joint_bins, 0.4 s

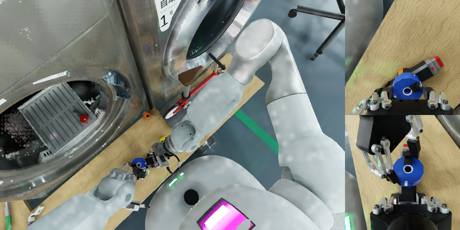R joints 29 59 -103 117 88 -18 18, 329 37 261, 16 47 -87, 95 -31 0, 38. L joints -43 -53 111 -124 70 -25 27, 343 80 290, 19 -23 -95, 80 59 2, 63. Camera 203 13 1180, 23 -20 -95, -66 -75 0

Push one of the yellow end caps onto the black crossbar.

128 128 128 128 127 128 128 128 128 128 127 128 125 127 129 193
